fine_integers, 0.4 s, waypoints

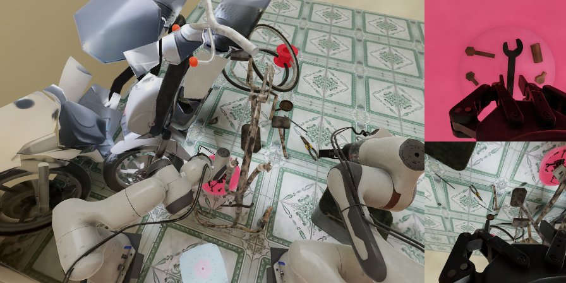R 351 -446 686, 49 0 -87, -2 100 -1, 88. L 502 -34 28, 0 5 -100, 97 24 1, 32. Camera -92 -25 1395, 54 3 -84, 9 -100 2
35059,-44556,68643,-331,26277,-36,8760,50218,-3367,2831,-19097,-24475,-634,3185

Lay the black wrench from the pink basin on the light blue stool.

35059,-44559,68647,-331,26276,-38,8760,48136,-2550,12831,-19069,-24524,-441,11
